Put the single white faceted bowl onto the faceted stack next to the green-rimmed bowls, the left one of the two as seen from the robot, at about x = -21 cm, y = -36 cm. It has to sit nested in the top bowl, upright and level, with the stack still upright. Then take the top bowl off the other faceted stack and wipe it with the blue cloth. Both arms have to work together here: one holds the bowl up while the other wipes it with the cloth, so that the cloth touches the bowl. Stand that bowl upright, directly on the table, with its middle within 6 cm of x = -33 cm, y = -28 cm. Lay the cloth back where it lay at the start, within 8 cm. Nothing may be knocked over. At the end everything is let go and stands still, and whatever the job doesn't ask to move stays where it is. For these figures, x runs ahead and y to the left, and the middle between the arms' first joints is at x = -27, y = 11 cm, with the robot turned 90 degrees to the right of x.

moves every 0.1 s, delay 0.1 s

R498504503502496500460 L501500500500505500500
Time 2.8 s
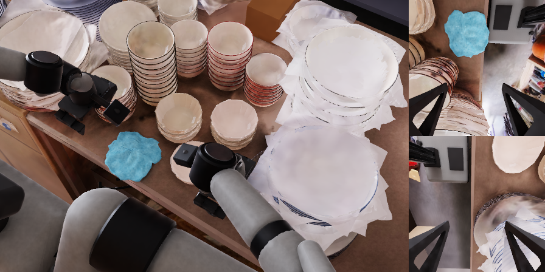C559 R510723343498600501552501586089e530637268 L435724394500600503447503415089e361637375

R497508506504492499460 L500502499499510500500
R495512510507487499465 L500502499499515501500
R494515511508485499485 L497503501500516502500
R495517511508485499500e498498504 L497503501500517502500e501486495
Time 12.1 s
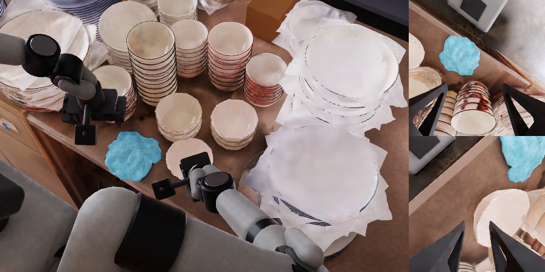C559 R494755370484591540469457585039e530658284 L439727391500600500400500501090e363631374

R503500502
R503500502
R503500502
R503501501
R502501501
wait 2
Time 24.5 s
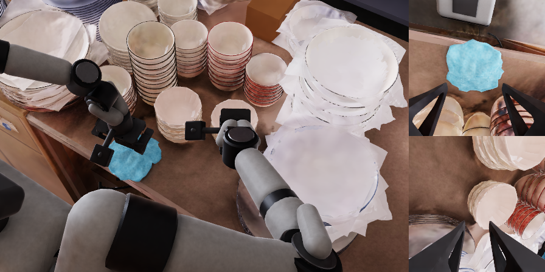C559 R517734387501590543503457590038e531651287 L451751390501600501408500540090e379650384

R502511505 L499529498499501500500
R501511505 L500525495
R500509505 L501520497499502500500
R501506504 L500512499
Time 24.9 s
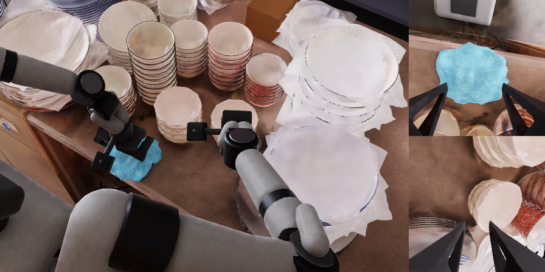C559 R518738388501591542505458591038e531653288 L450761390500600500409500541090e381656384

R502507505 L501509498
R502509506 L501508499
R500510505 L500509499
R499506503 L500505499
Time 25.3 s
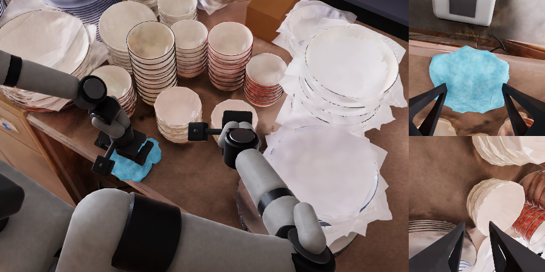C559 R519740390502591542505458590038e530655290 L450765390500600499409501543090e382658384

R500504504 L499505499
R501504504 L499506499
R501506504 L498507499
R500507503 L497508498
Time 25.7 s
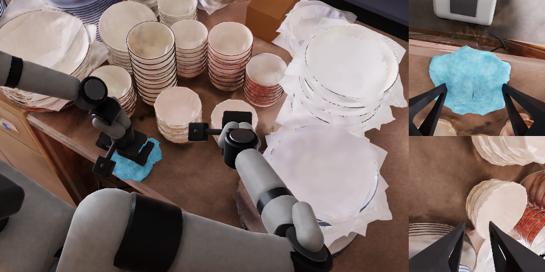C559 R519742391502591542505458590038e530657291 L451765390501600499410501543089e382659384

R500506504 L495510498
R500504504 L495510498
R500502503 L494510497
L494510497
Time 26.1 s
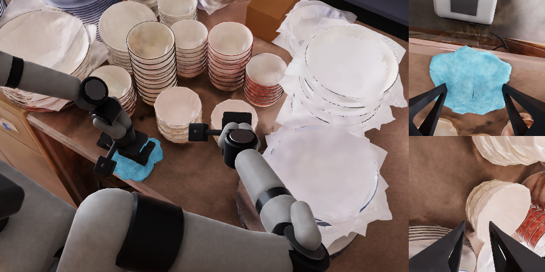C559 R519744392502591542505458590038e530658292 L451766390502600500410502543089e383659384

L493510497
L493510497
L493510496
L493510496
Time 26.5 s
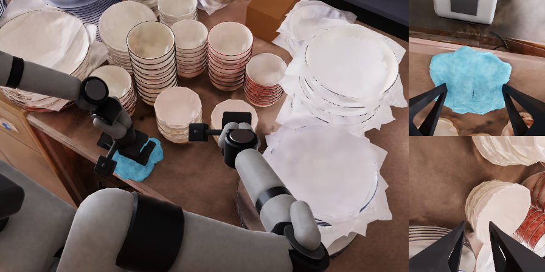C559 R519744392502591542504458590038e530658292 L452766391502600500410502543089e383659384

L493510496
L492510496
L493510496
R500500500500500500462 L493510496500499502460
R500500500500500500462 L493510496500499502460
R500500500500500500476 L491510495499499503460
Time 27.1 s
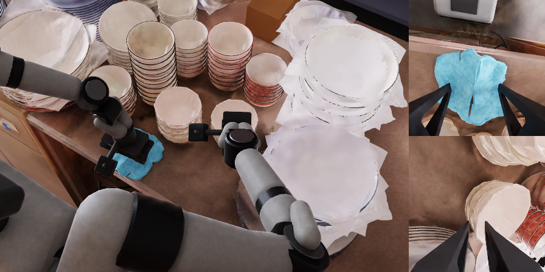C559 R519744392502591542504458590014e529658292 L452766391503600501410502543066e383660384

L489510495499499503460
L488510495499499503461
L486509494499499504473e499505499
L488508494499499504485
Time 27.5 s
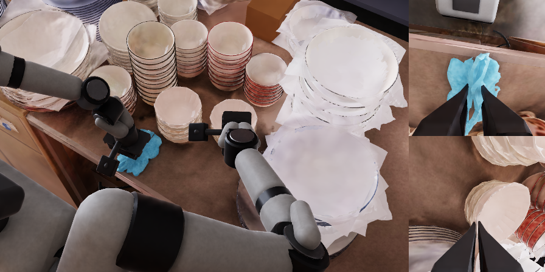C559 R519744392502590543504457590003e529658292 L454765391504600500410503543017e383660384

L488508494499499504485
L488508494499499503485
L488508494499499503490
L488508493499499503490
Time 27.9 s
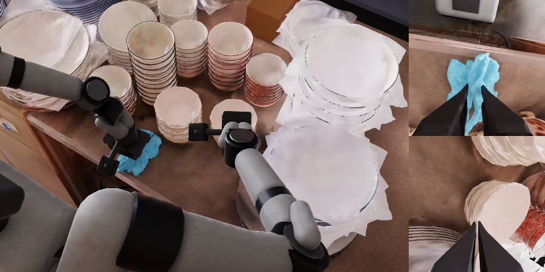C559 R519744392502590543504457590003e529658292 L453765391504600501410503543017e383660384

L489508494499499503490
L489508494498500504490
L488508494498500504490
L488508495499499503490
L489508495499499503490
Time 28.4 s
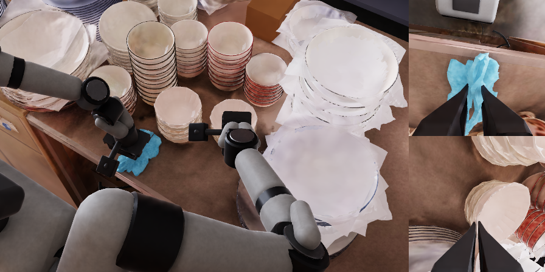C559 R519744392502590543504457590003e530658292 L453765391504600500410503543017e383660384

L489508494499499503490
R500487500 L489494495499499503490
R500474500 L488480494499499503490
R497460497501498500497 L491462498500499503490
R499452495502497499497 L499448506
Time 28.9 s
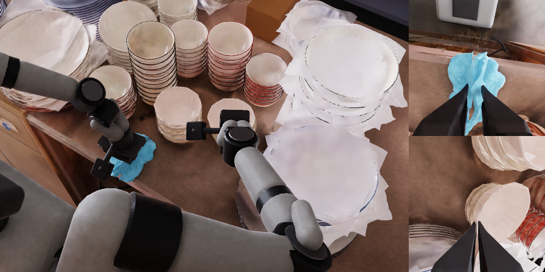C559 R517740391500591542503458591003e530655291 L450762387501600497410502542017e380657384

R499468490501493499497 L504448507501501498490
R497486486500489500497 L504457502499502496490
R495496485500488500497 L504465499498502496490
R492499483500487500497 L508465498498502495490
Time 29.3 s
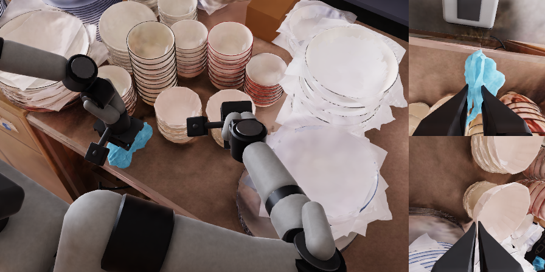C559 R517729387496590542493457590003e531647286 L452744387504600496411505544017e376646383

R492497485501487500497 L511463497498502494490
R493495487502488500497 L511464497498501494490
R493496487502487500497 L515467496498501494490
R490498486501486500497 L521469495498502494490
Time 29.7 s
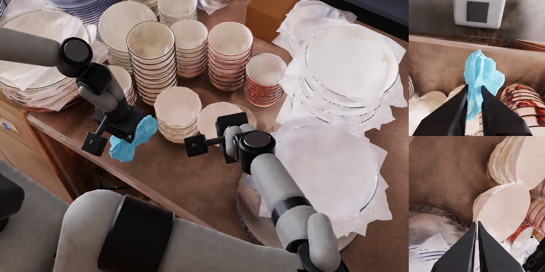C559 R514730380489591541478458588003e531645281 L456731384511599492413514547017e374640382

R491499487501487500497 L523470494497503494490
R491500488501488500497 L527476494498503494490
R491501488501488500497 L533481492498503494490
R491501489501488500497 L534484490497502494490
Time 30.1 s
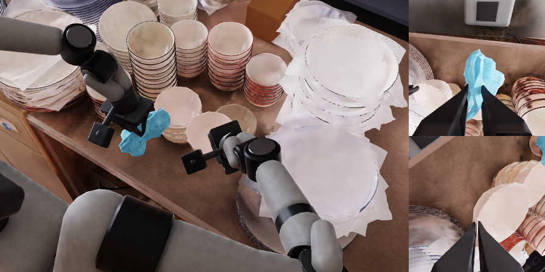C559 R509731374481591538462458582003e531643279 L465722382519597488416522549017e376638383

R492502489501488500497 L535487493497502494490
R491503489501487500497 L536491493497502494490
R491503489501488500497 L537493492497502495490
R489504488501487500497 L532507487497502497490
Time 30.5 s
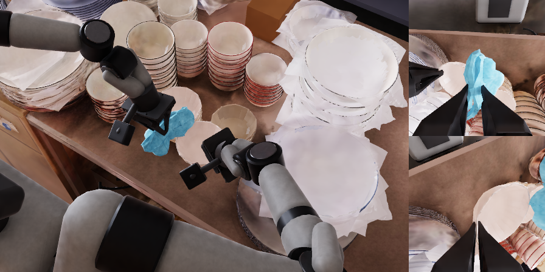C559 R505733370475590535448457574003e531643279 L479717380526595484419531551017e383641385

R488505487500487501497 L526518489499501498490
R490505489500489501497 L520521490
R494502495500494500497 L512512493
R497500499 L508510495
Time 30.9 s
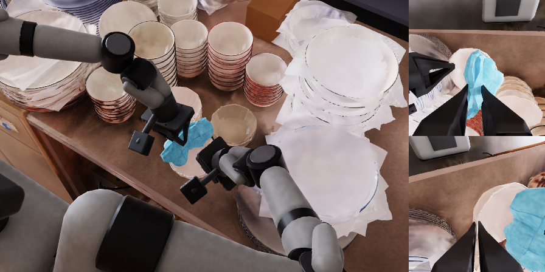C559 R502735365470590531437457565003e531643278 L488722376528594482421534551017e391648387

R498498501 L506513498
R498498501 L505515497
R499498501 L504512496
R498498501 L505508497
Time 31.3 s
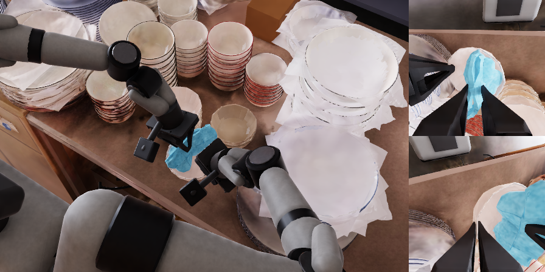C559 R502735364470590530437457565003e531644279 L490727375528594482421534551017e393651387

R499498501 L504507498
L503507498
L502507499
R498499500 L503506499
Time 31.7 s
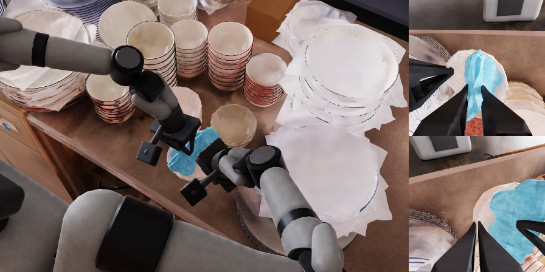C559 R502735364470591530437458565003e531643279 L491729374528594482421534552017e394653387

R498499500 L504506499
R498499500 L503505499
R497499500 L502503499
R497499500 L502502500
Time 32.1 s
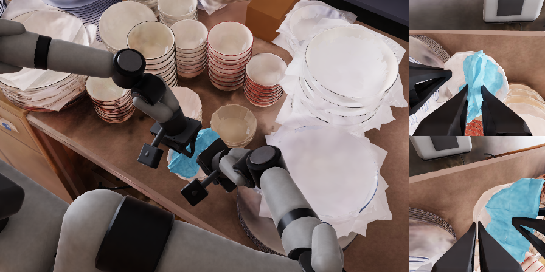C559 R503735364471591530436458565003e531643279 L491731373528594481421534552017e395654387

R497499500 L502501500
R498499500 L502501500
R498499501 L502501500
R498499500
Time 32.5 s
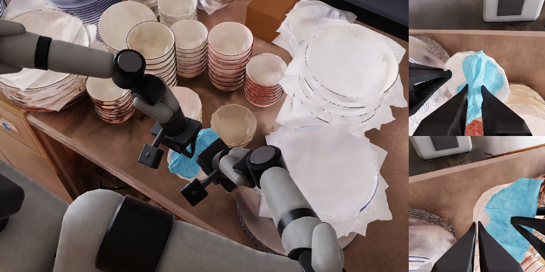C559 R502735364470591530436458564003e531643279 L491731373528594482421534551017e395654387

hold
hold
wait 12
L494503503
L488506506
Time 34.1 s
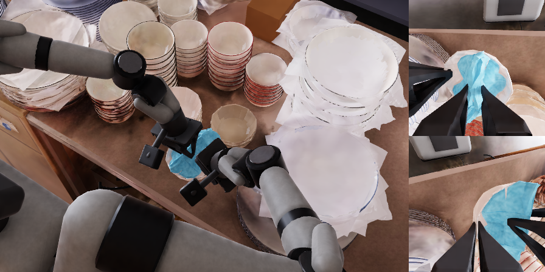C559 R502735364470591530436458564003e531643279 L492732373529594482421534551017e395655387

L489505499
L491504492
L500502488
R501500502 L506503489
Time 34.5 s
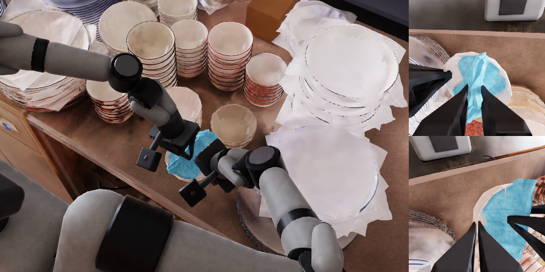C559 R502735364469590529436457564003e531643278 L491732372531593482421536550017e394655387

R501499502 L510503496
L513502499
R498498502 L509500505
R497499502 L504498509
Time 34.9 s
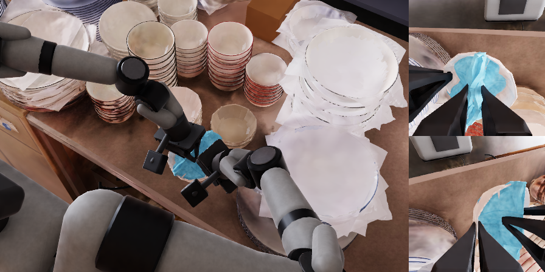C559 R503735364471591530437458565003e531643278 L494734372529594483420534550017e397656387

R495500500 L495498510
R496501499 L487499511
R498501498 L483500506
R500501498 L481500503
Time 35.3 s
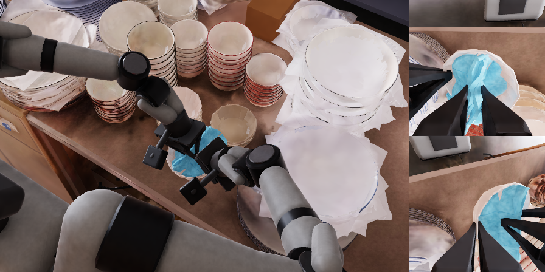C559 R502735365470590530436457564003e531643279 L493733374529594481421535551017e397656387

R501502498 L488500495
R502501499 L493501490
R503500501 L501501490
R504500501 L506501490
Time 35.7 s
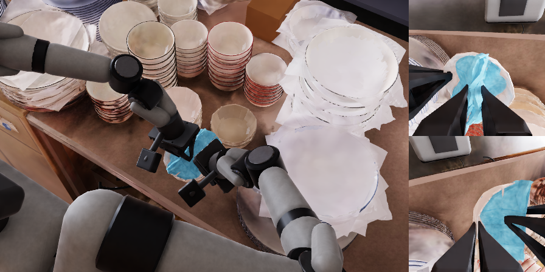C559 R501735364469590529436457564003e531644279 L491733372530593481421536550017e394655387

R503500501 L509501498
R503500502 L512501501
R502499502 L507501510
L502499513
